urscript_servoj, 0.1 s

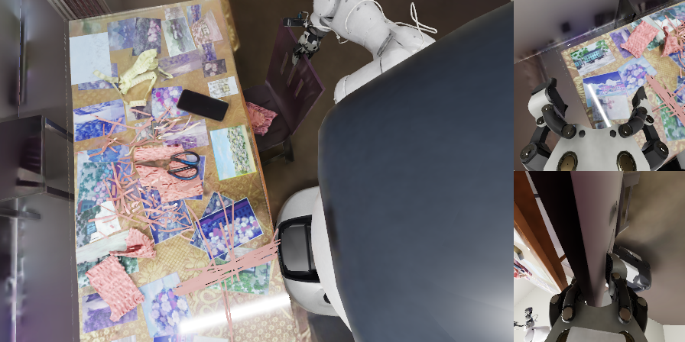R joints -131 -52 151 -64 -5 -1 74, 33 -674 4, 34 13 -93, -87 -33 -37, 21. L joints 82 -84 -116 -117 61 -35 -70, 459 343 197, 78 -22 -59, -29 -96 -2, 121. Camera 226 1 891, -2 -28 -96, -100 6 0
servoj([-2.2889, -0.9008, 2.6271, -1.1247, -0.0887, -0.0204, 1.2925]) # right
rq_move(210) # right
servoj([1.4359, -1.4661, -2.0308, -2.0366, 1.0686, -0.6081, -1.2264]) # left
rq_move(0) # left

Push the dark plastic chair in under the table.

servoj([-2.2912, -0.9818, 2.6222, -1.2828, -0.0951, 0.1252, 1.2510]) # right
rq_move(255) # right
